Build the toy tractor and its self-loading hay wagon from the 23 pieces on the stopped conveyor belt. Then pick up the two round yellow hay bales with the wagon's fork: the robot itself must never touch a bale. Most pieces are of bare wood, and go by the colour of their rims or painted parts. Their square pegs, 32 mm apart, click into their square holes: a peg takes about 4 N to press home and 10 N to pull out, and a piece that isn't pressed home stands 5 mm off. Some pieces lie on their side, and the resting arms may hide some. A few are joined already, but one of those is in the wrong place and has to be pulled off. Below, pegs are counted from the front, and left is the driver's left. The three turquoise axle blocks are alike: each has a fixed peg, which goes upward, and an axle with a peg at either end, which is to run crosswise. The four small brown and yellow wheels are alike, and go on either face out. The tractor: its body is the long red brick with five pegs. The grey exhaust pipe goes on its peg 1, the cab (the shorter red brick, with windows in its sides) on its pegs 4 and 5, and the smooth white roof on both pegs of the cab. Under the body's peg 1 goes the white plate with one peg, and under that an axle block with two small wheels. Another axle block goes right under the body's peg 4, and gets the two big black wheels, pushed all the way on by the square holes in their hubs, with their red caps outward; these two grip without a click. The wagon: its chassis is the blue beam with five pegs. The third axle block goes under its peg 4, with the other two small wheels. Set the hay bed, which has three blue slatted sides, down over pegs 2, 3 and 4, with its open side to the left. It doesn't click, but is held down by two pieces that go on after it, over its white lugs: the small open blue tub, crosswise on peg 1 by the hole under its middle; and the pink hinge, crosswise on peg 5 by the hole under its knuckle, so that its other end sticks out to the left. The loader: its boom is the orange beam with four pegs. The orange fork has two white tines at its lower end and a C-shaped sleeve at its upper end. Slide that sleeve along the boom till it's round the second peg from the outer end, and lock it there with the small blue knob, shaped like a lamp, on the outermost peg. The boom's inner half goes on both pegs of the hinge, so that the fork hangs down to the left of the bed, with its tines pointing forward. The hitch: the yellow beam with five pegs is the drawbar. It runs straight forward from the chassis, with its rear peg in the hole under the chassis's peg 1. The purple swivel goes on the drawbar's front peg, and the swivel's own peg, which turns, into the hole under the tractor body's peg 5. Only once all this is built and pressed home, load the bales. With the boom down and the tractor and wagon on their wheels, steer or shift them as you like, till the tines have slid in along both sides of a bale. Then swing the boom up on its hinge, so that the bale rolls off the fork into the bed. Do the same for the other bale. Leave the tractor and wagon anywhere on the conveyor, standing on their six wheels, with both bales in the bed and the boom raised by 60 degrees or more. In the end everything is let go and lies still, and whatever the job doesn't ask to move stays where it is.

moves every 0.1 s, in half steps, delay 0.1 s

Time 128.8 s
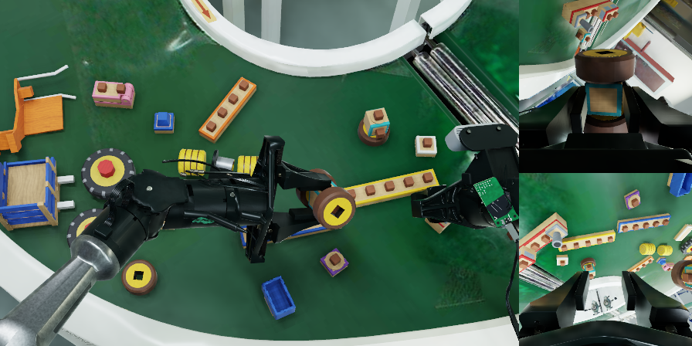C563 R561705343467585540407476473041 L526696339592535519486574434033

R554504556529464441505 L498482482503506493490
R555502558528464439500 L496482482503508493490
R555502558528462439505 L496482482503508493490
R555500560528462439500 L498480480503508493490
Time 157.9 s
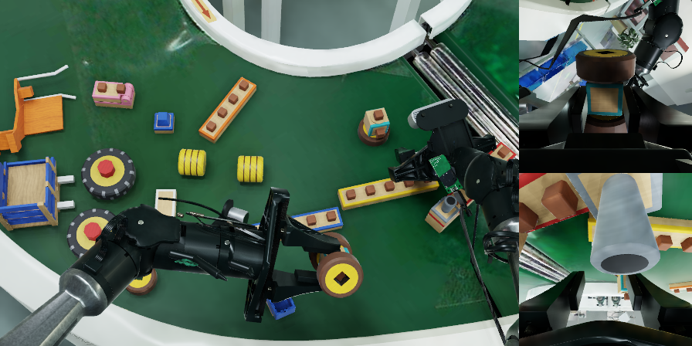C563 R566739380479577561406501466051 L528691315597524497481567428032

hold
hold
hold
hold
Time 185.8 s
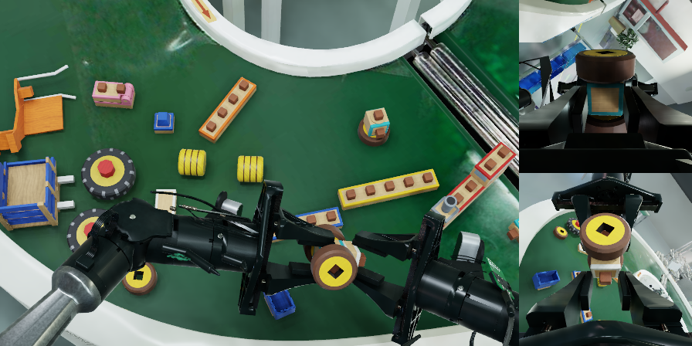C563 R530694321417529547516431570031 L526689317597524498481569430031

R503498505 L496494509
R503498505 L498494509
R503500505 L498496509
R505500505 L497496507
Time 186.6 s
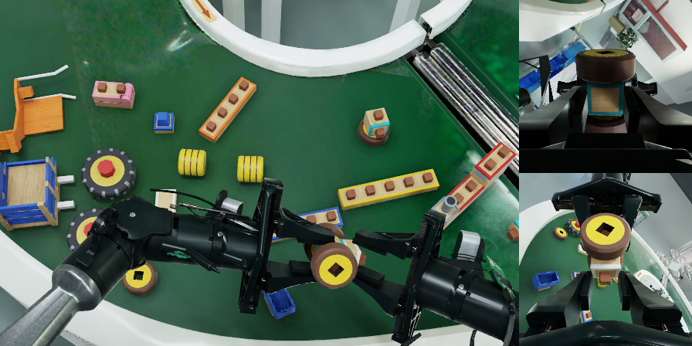C563 R530694321416528547517431571031 L526689317597524498482568429031

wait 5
R502500502500502500522
R502502502500502500522
R502502502500502500518
R499514494 L502496500
R498514492501498494500 L502496498
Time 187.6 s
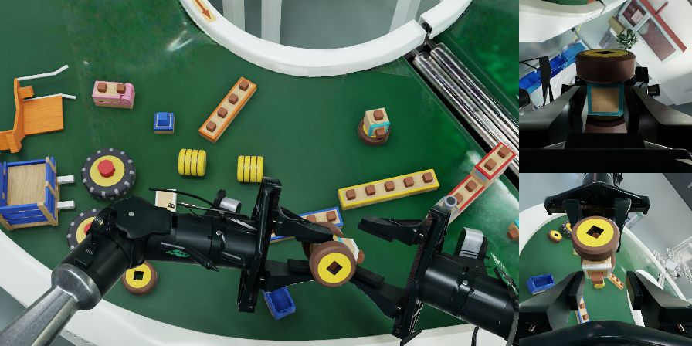C563 R530691322416525549521432570052 L526689318597524498482568429031

R499514494499498494500 L502496498
R497514495
R497514496
R500512498
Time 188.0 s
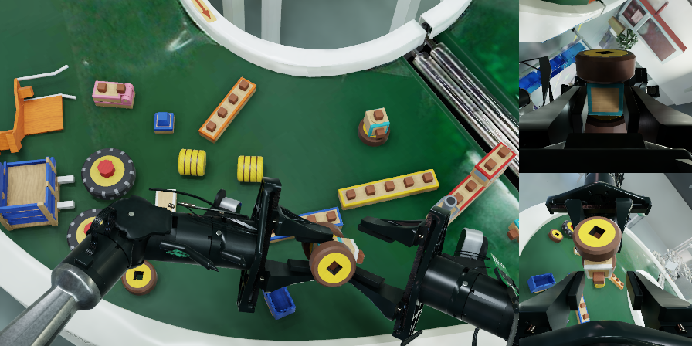C563 R530692322416526548519431570052 L526689318597524498482568429031

R500510498
R500506500
hold
hold
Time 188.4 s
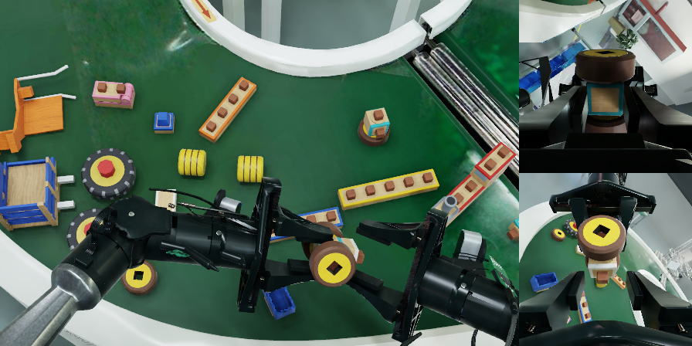C563 R530693321416527548518432571052 L526689318597524498482568429031

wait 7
R520494490
R541488479
R545490491505504497500 L498498502498496500490
R536494505511508492500 L497500505494496499490
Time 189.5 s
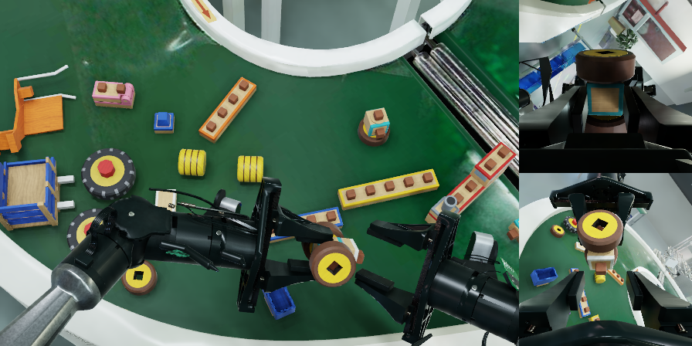C563 R534692321418528549519431570052 L526689318597524499482568429031

R525506540520514479500 L492500510484492499490
R520518569528522468500 L490502510473490499490
R521530590534528456500 L485504515465486499490
R525538599535530450500 L483504516461484500490
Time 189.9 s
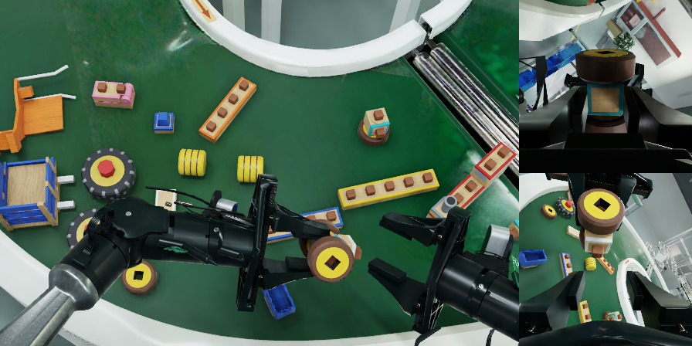C563 R538694326425532558514421560052 L525689319597524501485563424031

R530544596530530447500 L479504519457482499490
R535548591527530441500 L478504521453480500490
R540552577524528438500 L478506521451478498490
R545552568521528434500 L478508521448478496490
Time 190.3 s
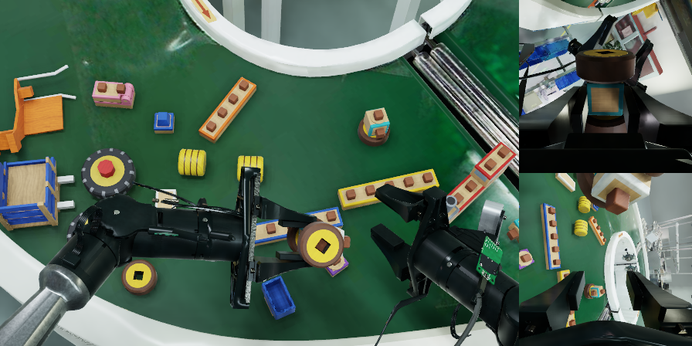C563 R541704340446542573496412547052 L521689323597524505494544411031

R548552555516524431500 L476510521448480496490
R552550546514522428500 L476508521448480496490
R554546536511520424500 L475506519448478494490
R559542531511518422500 L475506517448478494490
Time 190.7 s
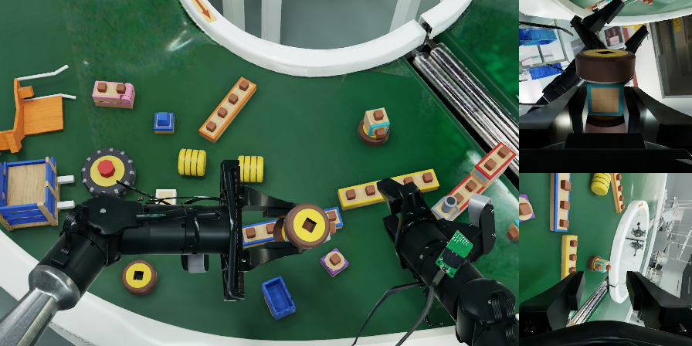C563 R547716348472552580472415545052 L517690326596525511506520402031

R562534524508516419500 L475508517447480492490
R567528519506514419500 L475508519447480492490
R568518514505512417500 L475510519447480492490
R568510511503510418500 L477508517449480490490
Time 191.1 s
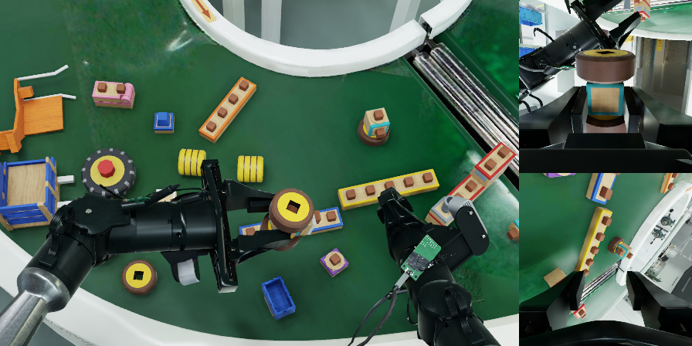C563 R555728349499560580445432550052 L513690330595525517519493402031

R565500509503510418500 L477508515449480490490
R565490507504508420500 L477510515449480490490
R560480506504508422500 L479508515453480489490
R558472506505506423500 L478508513455482491490
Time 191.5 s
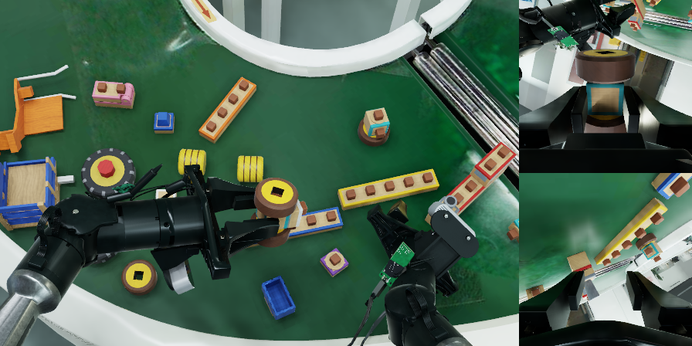C563 R562736348524560576427460555052 L509691333594525522529469410031

R551462508506504431500 L482508512459484490490
R545456509508504439500 L484508510463486491490
R537448513510502449500 L487510507468488492490
R531444514511502457500 L489510506470490492490
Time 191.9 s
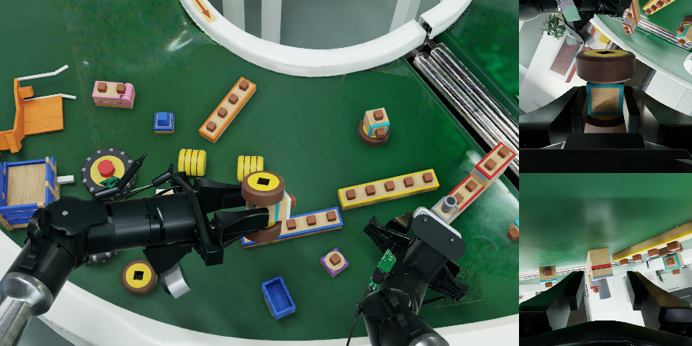C563 R568739346541556572420484558052 L506691335593525526535452420031

R524442516514500467500 L493508506478492494490
R520442516515500472500 L496508503485496497490
R518442519516498476500 L500506500489498498490
R518442519518498478500 L500506500491498498490
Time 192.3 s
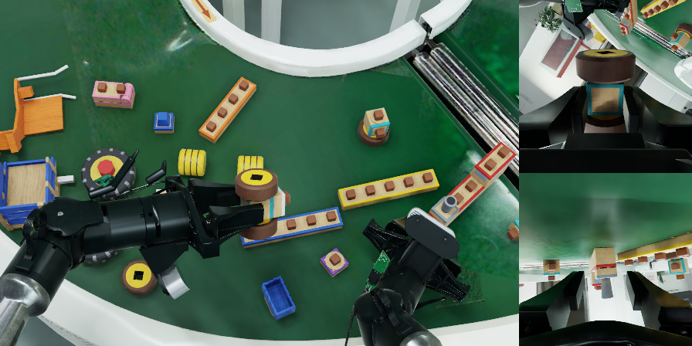C563 R569739345546554571419491559052 L504691336593526527537445425031

R518442519518498478500 L500506500491498498490
R518442519518498478500 L500506500493500497490
R516448517516498480500 L500506500494500499490
R509456514513498485500 L502504498
